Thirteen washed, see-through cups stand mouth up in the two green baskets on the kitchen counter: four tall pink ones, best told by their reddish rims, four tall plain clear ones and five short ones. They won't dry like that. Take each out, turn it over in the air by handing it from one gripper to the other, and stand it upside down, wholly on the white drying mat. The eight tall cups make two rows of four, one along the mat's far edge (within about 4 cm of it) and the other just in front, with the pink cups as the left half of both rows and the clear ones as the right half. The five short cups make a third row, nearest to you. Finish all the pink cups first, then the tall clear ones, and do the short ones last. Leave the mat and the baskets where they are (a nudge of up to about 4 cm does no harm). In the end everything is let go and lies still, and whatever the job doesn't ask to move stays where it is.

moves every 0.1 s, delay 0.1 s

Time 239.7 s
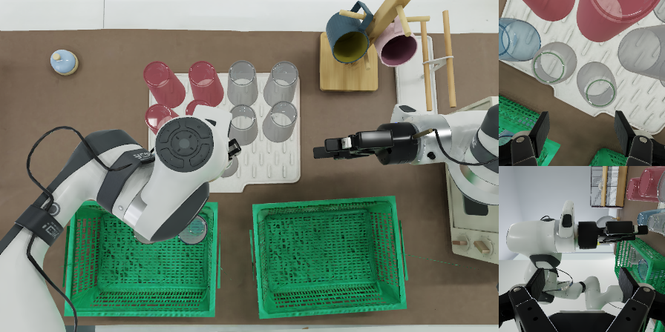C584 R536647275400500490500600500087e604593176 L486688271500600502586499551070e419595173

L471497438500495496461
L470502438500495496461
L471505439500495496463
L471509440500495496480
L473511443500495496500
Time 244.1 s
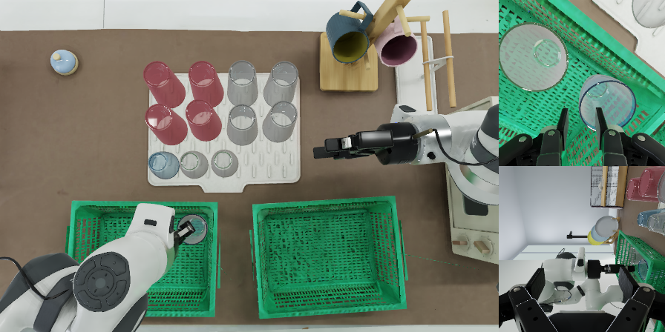C584 R536647275400500490500600500087e604593176 L467696231506600504581493558031e404584135

L502521501
L502529501
L503534502
L504531503
L504525504
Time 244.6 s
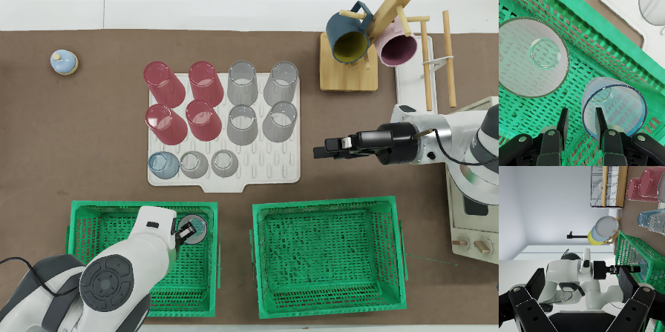C584 R536647275400500490500600500087e604593176 L467702231506600505581492558031e405584137

L504515505499500501469
L503508505499500501469
L503503504500500501470
L502501504500500501487
L502501504500500501493
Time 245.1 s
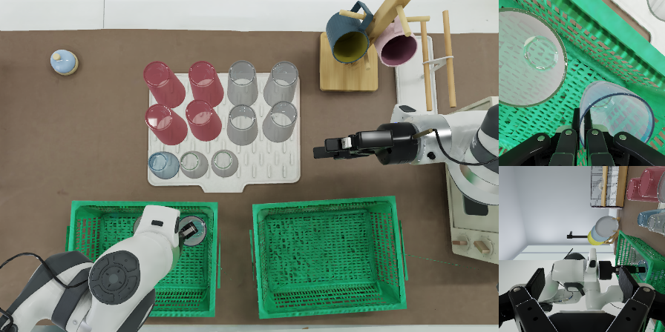C584 R536647275400500490500600500087e604593176 L467706231506600504581492558007e406584140

L501500505500500501493
R500498500 L501494505500500501493
R499496500 L501489505
R498491500 L501474505
R496486500 L501460504
R496486500 L499460502
